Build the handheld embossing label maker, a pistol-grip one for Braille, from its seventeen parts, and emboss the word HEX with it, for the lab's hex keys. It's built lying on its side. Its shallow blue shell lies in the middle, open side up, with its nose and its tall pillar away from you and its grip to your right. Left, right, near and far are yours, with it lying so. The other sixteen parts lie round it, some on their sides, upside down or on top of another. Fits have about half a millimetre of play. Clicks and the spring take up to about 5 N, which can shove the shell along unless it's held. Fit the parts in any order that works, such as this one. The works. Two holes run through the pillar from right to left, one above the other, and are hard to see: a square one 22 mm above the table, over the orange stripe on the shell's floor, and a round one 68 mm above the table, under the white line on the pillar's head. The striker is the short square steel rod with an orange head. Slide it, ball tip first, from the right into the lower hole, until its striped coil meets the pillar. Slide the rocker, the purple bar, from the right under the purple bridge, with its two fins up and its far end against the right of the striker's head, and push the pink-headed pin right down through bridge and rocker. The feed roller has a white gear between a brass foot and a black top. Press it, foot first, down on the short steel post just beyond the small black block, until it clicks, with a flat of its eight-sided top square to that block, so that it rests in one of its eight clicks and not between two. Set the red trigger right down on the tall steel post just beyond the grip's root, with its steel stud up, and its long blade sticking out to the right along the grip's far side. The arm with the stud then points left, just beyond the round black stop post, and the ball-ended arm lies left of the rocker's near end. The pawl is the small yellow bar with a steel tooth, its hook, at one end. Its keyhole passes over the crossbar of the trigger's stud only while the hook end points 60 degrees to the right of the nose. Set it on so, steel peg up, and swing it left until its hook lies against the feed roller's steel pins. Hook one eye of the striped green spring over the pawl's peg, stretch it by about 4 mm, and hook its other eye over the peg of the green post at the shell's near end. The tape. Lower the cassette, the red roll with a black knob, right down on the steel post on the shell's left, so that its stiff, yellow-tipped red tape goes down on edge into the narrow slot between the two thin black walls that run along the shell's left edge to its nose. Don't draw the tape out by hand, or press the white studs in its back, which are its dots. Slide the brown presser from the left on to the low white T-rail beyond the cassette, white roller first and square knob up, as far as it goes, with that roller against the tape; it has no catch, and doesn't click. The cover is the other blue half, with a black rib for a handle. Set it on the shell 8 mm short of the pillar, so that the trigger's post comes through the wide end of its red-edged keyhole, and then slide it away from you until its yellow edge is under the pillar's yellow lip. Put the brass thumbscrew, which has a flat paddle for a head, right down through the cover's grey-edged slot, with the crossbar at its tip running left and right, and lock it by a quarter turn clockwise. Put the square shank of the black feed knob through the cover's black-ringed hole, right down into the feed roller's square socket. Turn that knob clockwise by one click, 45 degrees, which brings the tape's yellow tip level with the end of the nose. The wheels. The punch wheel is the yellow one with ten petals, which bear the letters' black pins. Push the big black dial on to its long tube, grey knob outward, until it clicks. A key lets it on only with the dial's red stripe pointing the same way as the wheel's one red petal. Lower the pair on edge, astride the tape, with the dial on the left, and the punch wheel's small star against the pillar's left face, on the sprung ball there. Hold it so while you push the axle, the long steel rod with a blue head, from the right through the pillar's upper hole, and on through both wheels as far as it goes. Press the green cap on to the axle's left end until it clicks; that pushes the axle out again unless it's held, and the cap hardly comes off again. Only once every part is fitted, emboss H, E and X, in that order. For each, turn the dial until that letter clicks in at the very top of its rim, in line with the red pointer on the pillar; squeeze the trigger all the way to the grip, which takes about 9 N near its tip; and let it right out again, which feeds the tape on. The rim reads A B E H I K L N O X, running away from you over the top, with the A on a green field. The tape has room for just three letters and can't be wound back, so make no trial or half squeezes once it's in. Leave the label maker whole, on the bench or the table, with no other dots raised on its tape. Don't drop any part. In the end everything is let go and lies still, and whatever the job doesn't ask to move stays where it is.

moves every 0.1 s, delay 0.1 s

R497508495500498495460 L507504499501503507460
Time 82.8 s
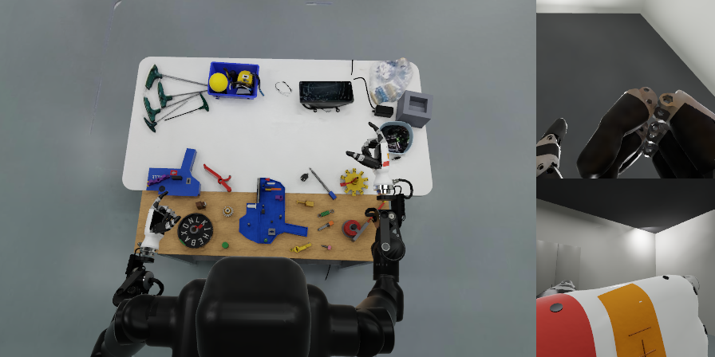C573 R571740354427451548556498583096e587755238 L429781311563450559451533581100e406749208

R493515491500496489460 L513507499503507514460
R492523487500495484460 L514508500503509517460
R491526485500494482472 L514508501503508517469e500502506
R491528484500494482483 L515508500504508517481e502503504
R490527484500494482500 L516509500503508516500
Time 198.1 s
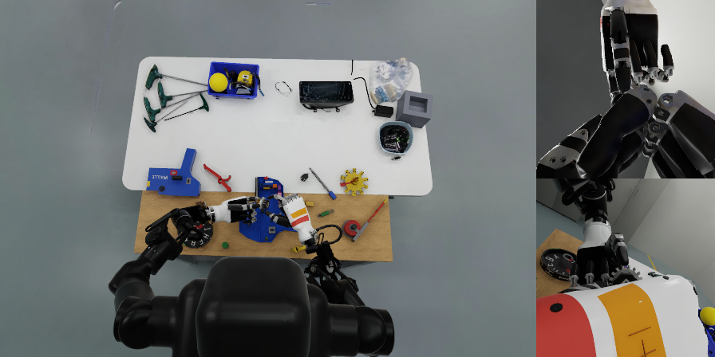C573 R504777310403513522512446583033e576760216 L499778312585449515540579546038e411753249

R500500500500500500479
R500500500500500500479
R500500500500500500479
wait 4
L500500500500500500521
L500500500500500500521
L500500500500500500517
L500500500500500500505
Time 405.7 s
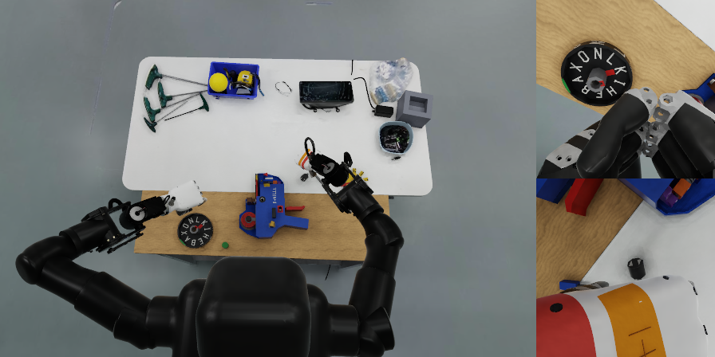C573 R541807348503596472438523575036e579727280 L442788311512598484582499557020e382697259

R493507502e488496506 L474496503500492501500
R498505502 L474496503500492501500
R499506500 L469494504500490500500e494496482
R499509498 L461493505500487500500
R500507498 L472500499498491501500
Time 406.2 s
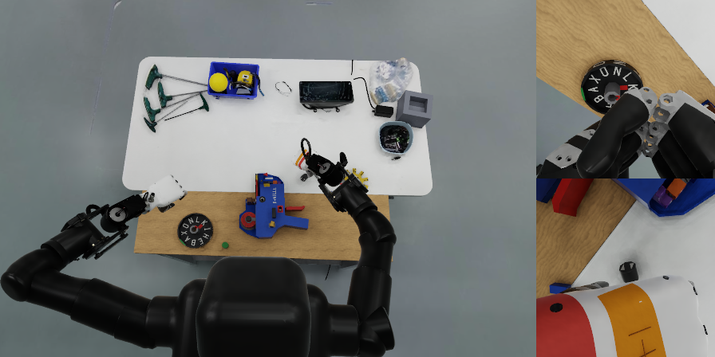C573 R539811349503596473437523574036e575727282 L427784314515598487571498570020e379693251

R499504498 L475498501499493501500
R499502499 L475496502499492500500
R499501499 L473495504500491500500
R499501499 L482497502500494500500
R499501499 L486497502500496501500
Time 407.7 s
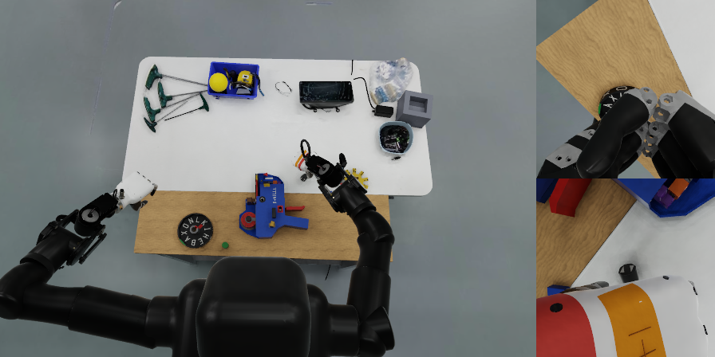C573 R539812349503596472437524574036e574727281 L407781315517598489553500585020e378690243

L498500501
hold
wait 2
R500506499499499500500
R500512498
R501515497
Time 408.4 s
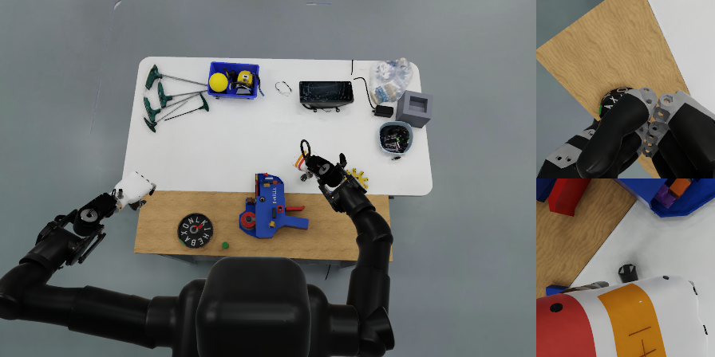C573 R539814349503596472437524574036e573728281 L406781315517598489553500585020e378689243

R500513497
R500511498
R500509499
R500508498
R500507498
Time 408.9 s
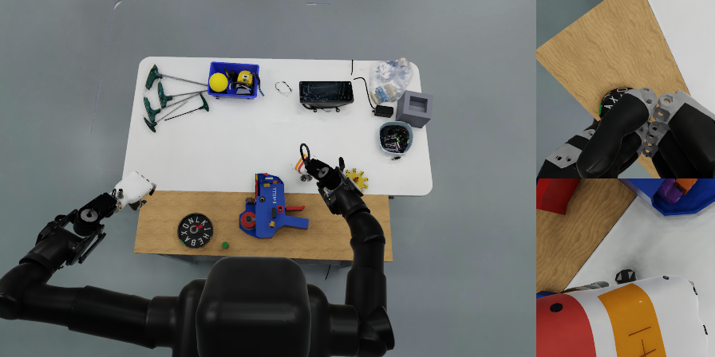C573 R539819348503596472436524573036e570731281 L407781316517598489553500585020e378689243

R500505499
R500505499
R500506499
R500504499
hold
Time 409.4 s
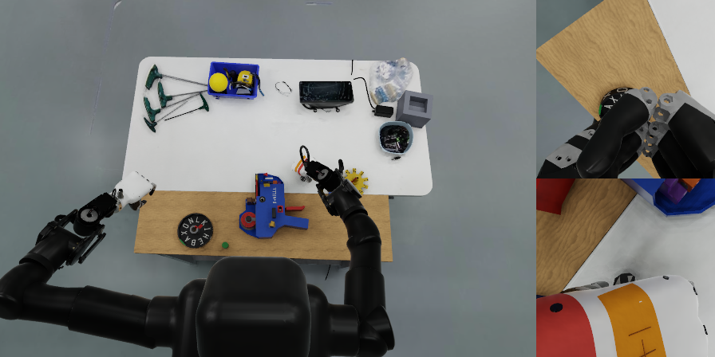C573 R540822347504596471436524573036e568732280 L407781316517598489553500585020e378689243

R500500500500500500461
R500500500500500499461
R500500500500500499482
R500500500500500500482
R500500500500500500482
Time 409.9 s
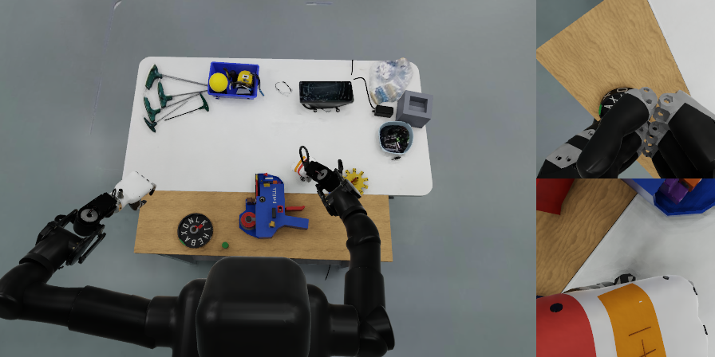C573 R539822347504596471437525573024e568732280 L407781316517598489553500585021e378690243

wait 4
R500490501 L509498499501500498517
R500481501 L518497499501501497517
R496473498500502504490 L528495498502503496510
R492471493500504507490 L534494498503504495500
R493476492500504507490 L531494499503504496500
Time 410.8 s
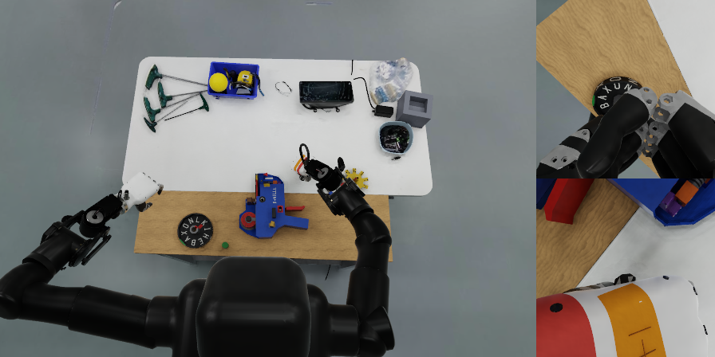C573 R537815346500596470437523574024e575730280 L414779315521597490555497584034e378690244

R491482489499505508490 L531494499503504496500
R488484486498506510490 L535493499504504495500
R486483485498506511490 L537492499504505494500
R487483485498507511490 L537493498503505495500
R486484484499507511490e518498490 L537494498503504495500
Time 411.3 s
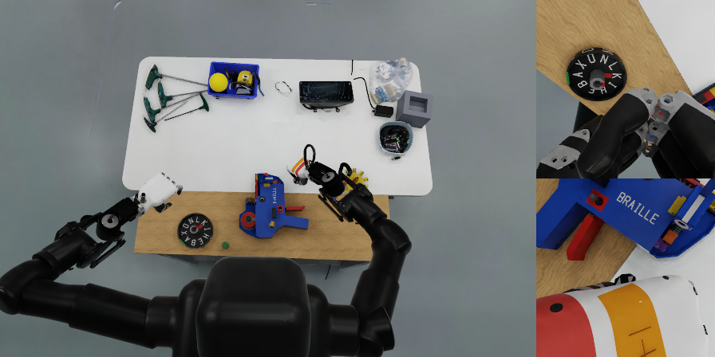C573 R531805339482593469442515580024e585729276 L431776314529596494559487579034e378691246

R486485484499506510490e516499490 L538494498503505495500
R487485484499506510490 L538493498503505495500
R486483484498506511490 L538493498503505494500
R487484484498506511490 L538492498504505494500e502514510
R486484485498507511490 L538493498504504495500e503516511
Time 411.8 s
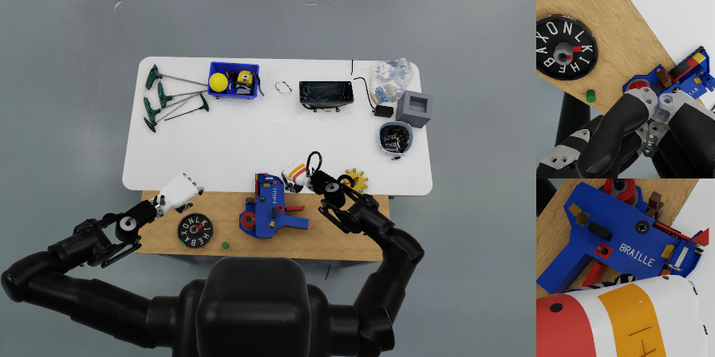C573 R522797331461587469449507586024e592730270 L449773314537593497564477574034e379695252

R486485484498507511490 L536500492501504495500
R486484485499506511490 L537496494502505494500
R486484485499506511490 L538493496503505494500
R485484484498507511490 L539493497503505494500
R485485484498507510490 L539493497503504494500
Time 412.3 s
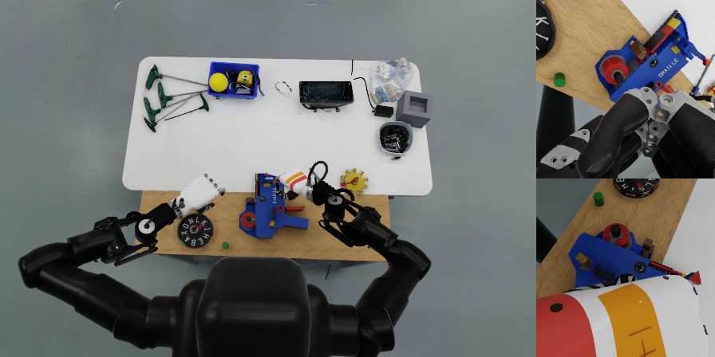C573 R513788322439575473460500592024e597734263 L468770313545589499566467567034e383703259

R486485484498506510490 L538493497503504495500
R486485485498506511490 L539493496502505495500
R487485486499506510490 L538494496503505494500
R489488487499505508490 L535495498503504495500e514520513
R490490490499504507490 L530497498502504496500
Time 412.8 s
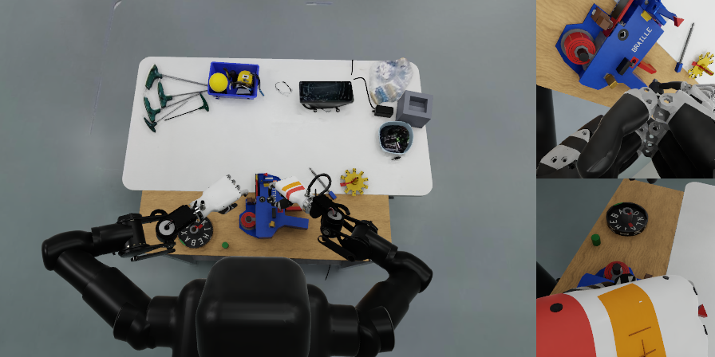C573 R507782315426564478469497595024e598737257 L485767312552585500567459561034e388709267

R492492492499503506490e502501497 L523501496501503497500
R495494495499502504490e502499499 L515500498
R497496497500502502490 L511503499
R497495498500502503490 L509507500
R496495496500501503490 L507508499
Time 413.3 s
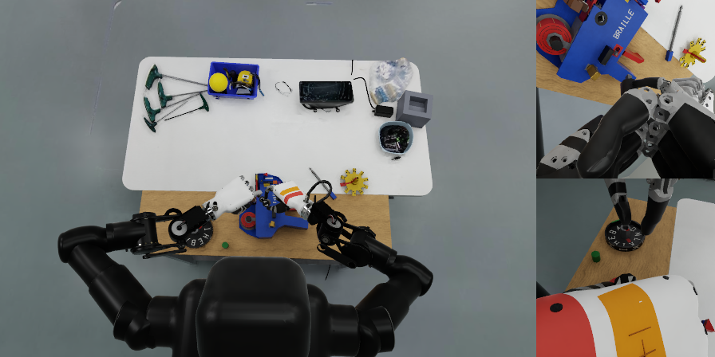C573 R503779312420557481474496596023e598739255 L494768311555583500568455558034e393716271

R497495497500501503490 L506507499500501499500
R498497499 L504505500
L503505499
L504505499e502510498
L504505499e503511498
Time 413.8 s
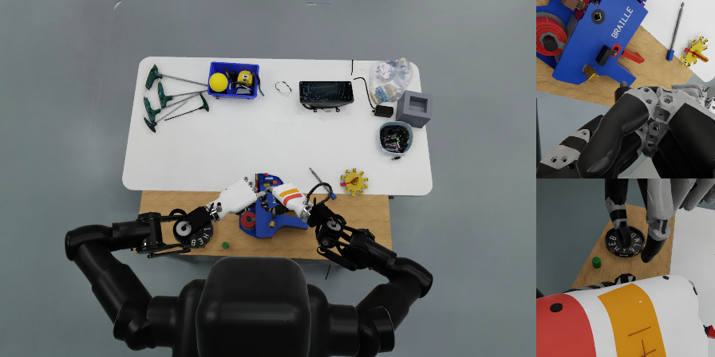C573 R503778311419555481474496597023e598739254 L496770311556583500568454557034e395718272

L504507498
L502504499
hold
hold
hold
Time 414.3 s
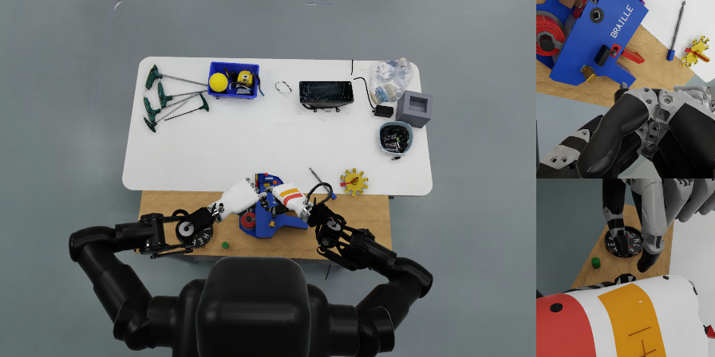C573 R503778311419555481475495597023e598739254 L497772311556583499568455558034e396721272

L503504500500499500500
L506508500500498500500
L508510499
L508509498500499500500
L506507499
L505506499e504512496
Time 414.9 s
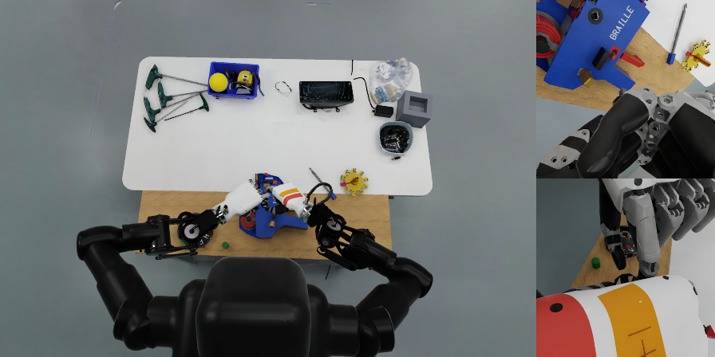C573 R503778311419555481475495597023e598739254 L500776311556583501567455559034e399724272

L504505500e503513494
L504507497
L504506498
L503505499
L502503500
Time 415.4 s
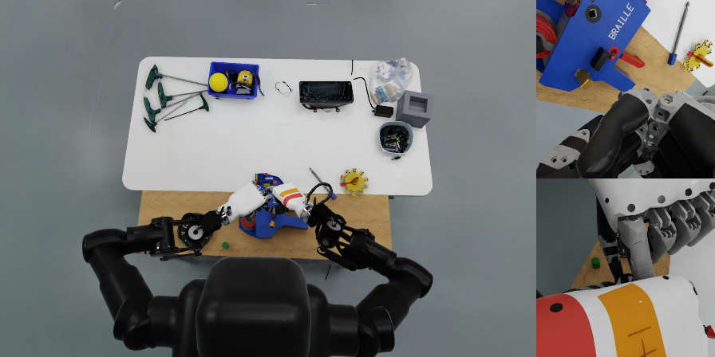C573 R503778311419555481475495597023e598739254 L502778311556583501567455559034e400728271

hold
L500500500500499500463
L500500500500499500463
L501500499500500500483
L501500499500500500483
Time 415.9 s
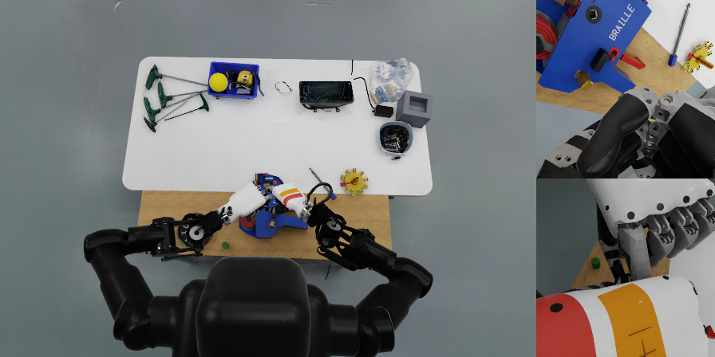C573 R503777311419555481475495597023e598739254 L502779311556583502566455560023e401729271

L500500499500500500483
L500500499
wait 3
R500500500500501500521
R500500500500501500521
R500499500500500500516
R500500500500500500505
hold
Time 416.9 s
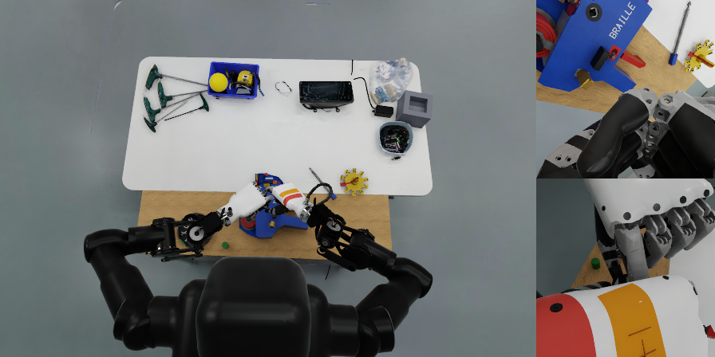C573 R502777311418555482475495597031e599739254 L502779311556583501566455560023e401729271

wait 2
R507495501
R514491503
R526489504500499497500
R534490504501499495500
R528492505502499496500
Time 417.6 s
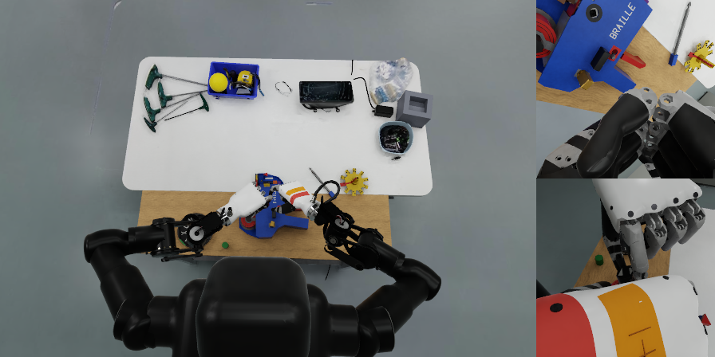C573 R509774311419556481474496597031e603735252 L502779311556583501566455560023e401729271

R528498502502499495500
R533501500503498492500 Le499505496
R537503500503498491500 Le499505495
R537504500503498491500 L499508501498497499490
R538505500503498490500 L500511506499493499490
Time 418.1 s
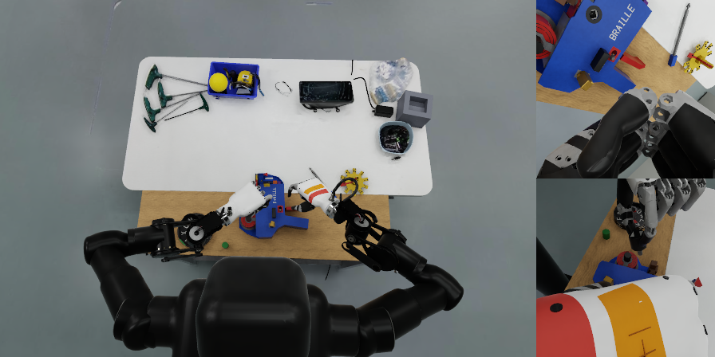C573 R525773312427566481470494595032e611725248 L502779311556583502566455560023e401731270

R537504499502497490500 L500512507499492499490
R537504499502497490500 L501513506497491499490
R538504500503498490500 L499514508495489499490
R537504500503498491500 L500514507495489499490e511524486
R537504500503498491500 L501513507495489500490e512525484
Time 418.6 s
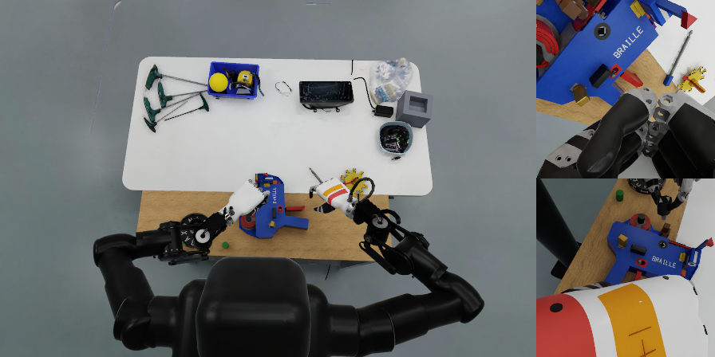C573 R543775312440578481464495593032e616715242 L501785316556583508554457572023e404736268

R538504500503498491500 L500517502492489500490
R537504499502498491500 L501513504493489499490
R537505499502498490500 L500511506493489500490
R538504499503498490500 L501512506492489500490e517522484
R537504499502498491500 L501510506493490500490e518523480
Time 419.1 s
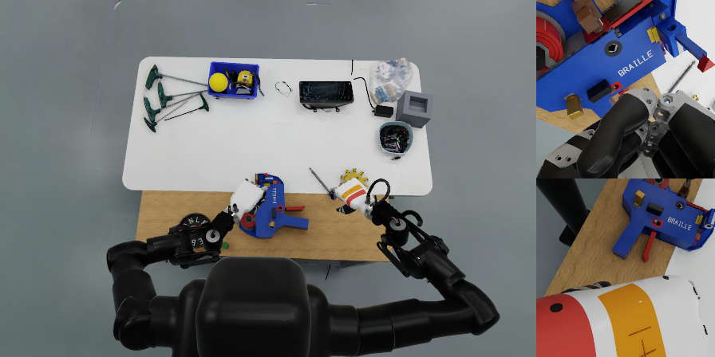C573 R560777312454587483459496591032e618706237 L500792320553584510538466586023e411745264

R537505498502499491500 L502516499490491500490
R537504499503498491500 L501513503491490500490
R536504498502498491500 L501510505492491500490e525520480
R533504498502499492500 L502515500489491500490
R528504498502499493500 L502515500489491500490
